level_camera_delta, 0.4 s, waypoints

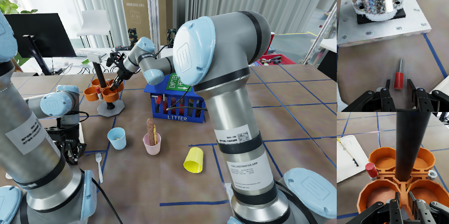R -302 501 726, -66 75 8, 11 -1 99, 22. L -422 628 366, -8 83 -55, -99 0 15, 32. Camera 651, -1 68 73, 100 2 0

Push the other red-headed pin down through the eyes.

R500500500499500501478 L500503500500501500468
